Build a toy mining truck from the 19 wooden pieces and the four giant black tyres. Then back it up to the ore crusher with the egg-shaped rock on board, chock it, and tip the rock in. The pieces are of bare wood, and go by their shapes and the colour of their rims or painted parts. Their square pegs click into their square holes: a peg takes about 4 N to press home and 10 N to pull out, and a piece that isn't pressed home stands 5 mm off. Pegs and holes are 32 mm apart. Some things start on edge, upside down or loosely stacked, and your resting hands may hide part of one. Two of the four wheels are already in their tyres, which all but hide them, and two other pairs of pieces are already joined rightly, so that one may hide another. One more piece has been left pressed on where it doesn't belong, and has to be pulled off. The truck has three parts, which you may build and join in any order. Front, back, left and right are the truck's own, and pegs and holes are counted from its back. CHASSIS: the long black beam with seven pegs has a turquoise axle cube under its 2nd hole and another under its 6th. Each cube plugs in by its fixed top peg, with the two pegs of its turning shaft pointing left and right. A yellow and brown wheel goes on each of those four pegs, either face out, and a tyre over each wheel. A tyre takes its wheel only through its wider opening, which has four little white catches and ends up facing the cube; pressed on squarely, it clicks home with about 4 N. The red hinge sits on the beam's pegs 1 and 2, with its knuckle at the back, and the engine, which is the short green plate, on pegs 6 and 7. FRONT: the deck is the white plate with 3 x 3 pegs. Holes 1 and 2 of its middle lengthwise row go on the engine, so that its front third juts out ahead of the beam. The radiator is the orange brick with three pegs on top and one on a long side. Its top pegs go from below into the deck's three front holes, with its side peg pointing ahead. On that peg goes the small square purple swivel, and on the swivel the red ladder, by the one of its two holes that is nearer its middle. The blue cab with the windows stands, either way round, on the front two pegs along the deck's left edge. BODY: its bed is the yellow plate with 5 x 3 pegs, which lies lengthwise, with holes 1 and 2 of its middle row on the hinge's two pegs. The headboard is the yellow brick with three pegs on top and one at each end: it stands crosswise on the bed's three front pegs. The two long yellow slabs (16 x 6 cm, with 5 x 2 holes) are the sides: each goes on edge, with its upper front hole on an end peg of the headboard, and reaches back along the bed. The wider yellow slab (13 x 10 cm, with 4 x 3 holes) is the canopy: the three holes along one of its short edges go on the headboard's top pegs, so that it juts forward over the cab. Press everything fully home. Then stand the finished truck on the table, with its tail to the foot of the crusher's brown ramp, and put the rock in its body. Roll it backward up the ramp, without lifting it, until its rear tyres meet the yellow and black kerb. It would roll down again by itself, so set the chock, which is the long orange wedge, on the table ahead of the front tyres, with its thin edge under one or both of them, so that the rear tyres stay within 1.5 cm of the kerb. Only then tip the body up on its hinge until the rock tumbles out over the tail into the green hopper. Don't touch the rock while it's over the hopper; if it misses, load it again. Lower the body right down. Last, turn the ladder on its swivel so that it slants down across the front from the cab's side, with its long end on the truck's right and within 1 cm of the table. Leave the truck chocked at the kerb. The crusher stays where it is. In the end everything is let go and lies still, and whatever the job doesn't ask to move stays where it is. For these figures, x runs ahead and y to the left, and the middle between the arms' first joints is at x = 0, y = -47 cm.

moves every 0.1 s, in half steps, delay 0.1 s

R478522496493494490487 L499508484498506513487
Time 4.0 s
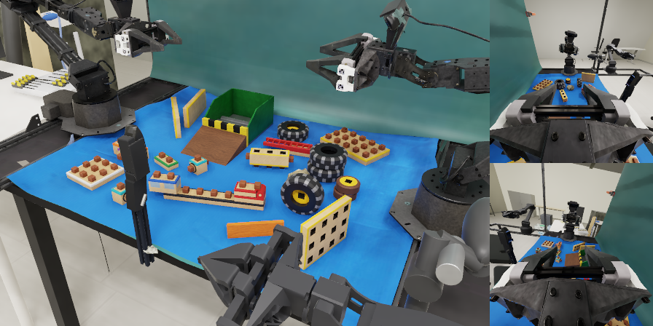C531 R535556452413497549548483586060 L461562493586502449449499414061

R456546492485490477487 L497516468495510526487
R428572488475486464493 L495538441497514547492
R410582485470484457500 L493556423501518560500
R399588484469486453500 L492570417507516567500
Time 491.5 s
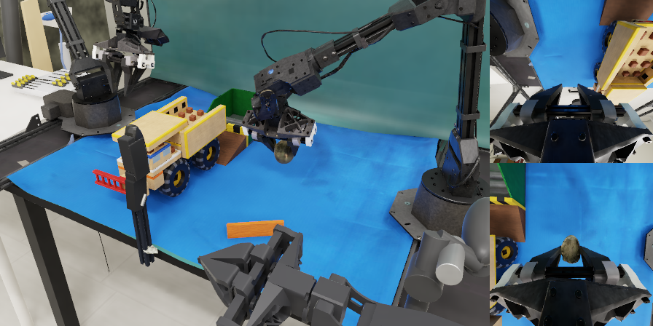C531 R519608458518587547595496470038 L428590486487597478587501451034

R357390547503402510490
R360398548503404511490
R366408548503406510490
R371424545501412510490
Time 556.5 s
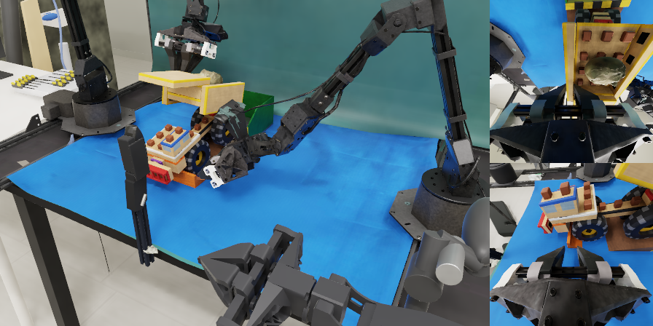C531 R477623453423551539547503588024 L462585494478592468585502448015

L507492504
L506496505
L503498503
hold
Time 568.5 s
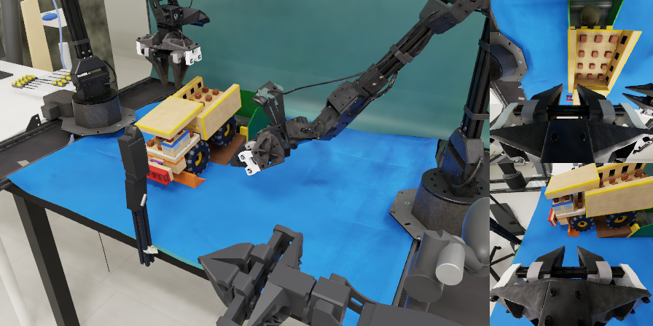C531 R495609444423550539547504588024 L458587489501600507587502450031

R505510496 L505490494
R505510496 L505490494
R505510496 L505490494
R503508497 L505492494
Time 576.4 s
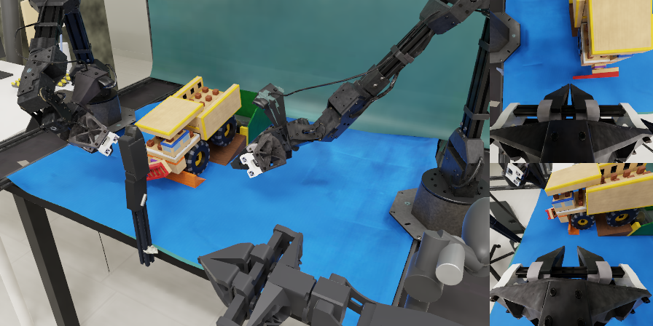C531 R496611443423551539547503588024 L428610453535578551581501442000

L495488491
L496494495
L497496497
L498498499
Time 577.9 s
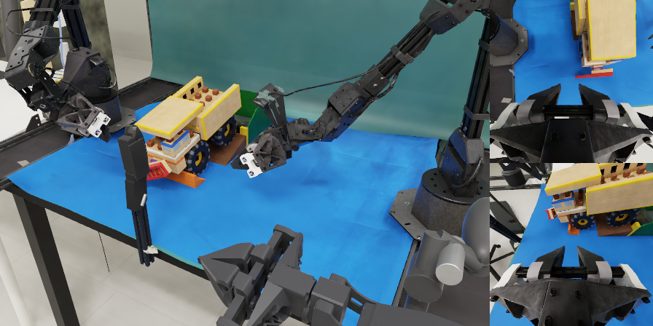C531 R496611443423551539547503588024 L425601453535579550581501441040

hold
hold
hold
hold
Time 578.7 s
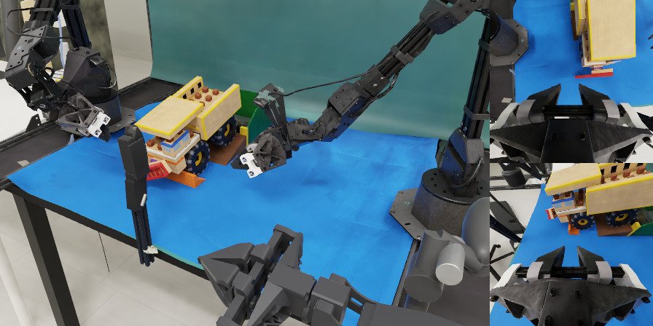C531 R496611443423551539547503588024 L425601453535579550581501441040

hold
hold
hold
hold
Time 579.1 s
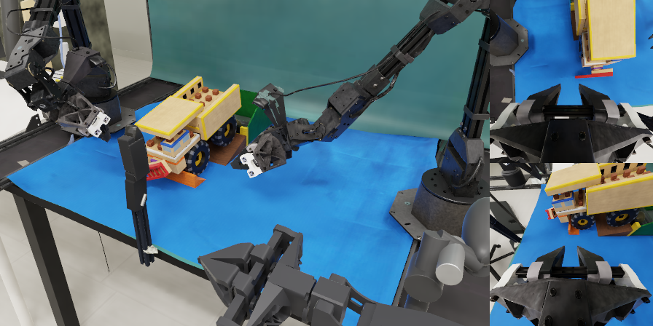C531 R496611443423551539547503588024 L425601453535579550581501441040

done
